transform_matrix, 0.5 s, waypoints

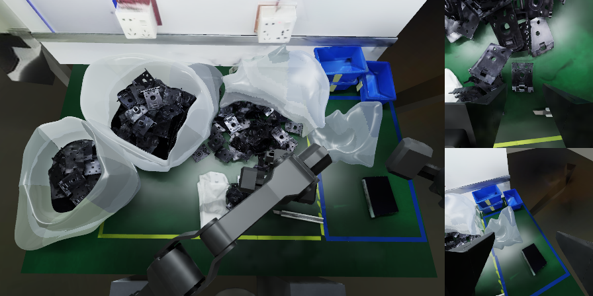R 312 -374 302, 70 -31 -64, -41 -91 -1, 86. L 311 -118 46, 18 -1 -98, -17 -98 -3, 48. Camera 153 15 761, 35 0 -94, 1 -100 0
right matrix: 0.585 -0.410 0.700 0.312 -0.269 -0.912 -0.310 -0.374 0.765 -0.007 -0.644 0.302; gripper: 0.086
left matrix: 0.969 -0.175 0.177 0.311 -0.177 -0.984 -0.006 -0.118 0.175 -0.026 -0.984 0.046; gripper: 0.048

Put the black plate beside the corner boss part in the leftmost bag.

right matrix: 0.586 -0.411 0.698 0.312 -0.269 -0.912 -0.310 -0.374 0.764 -0.006 -0.645 0.302
left matrix: 0.969 -0.173 0.178 0.312 -0.174 -0.985 -0.006 -0.117 0.176 -0.025 -0.984 0.011
